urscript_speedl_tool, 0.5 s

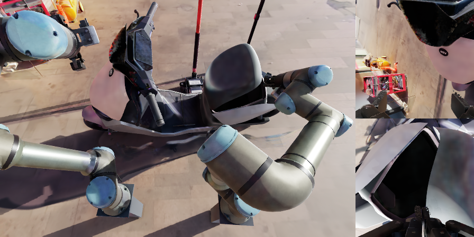R 447 680 646, -13 77 62, -80 -45 39, 4. L -337 358 512, -30 59 75, 23 81 -54, 88. Camera 1568, -1 84 54, 100 1 0

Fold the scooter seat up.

speedl(in_tool([0.000, -0.025, 0.048, -0.05, 0.03, 0.03]), a=5) # right
rq_move(254) # right
speedl(in_tool([0.000, 0.000, 0.000, 0.00, 0.00, 0.00]), a=5) # left
rq_move(0) # left
